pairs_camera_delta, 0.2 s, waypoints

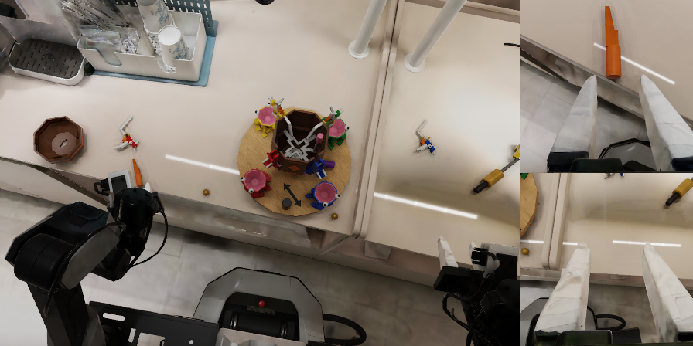R 348 128 708, 11 -57 81, 99 13 -4, 39. L -281 39 928, -17 -48 86, 97 -24 6, 36. Camera 935, 0 -28 -96

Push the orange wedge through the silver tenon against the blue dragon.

R: position x=+0 y=+0 z=+0 grip=+1 | L: position x=-4 y=-9 z=+17 rotation rx=-0.5 ry=-0.2 rz=-0.4 grip=-1
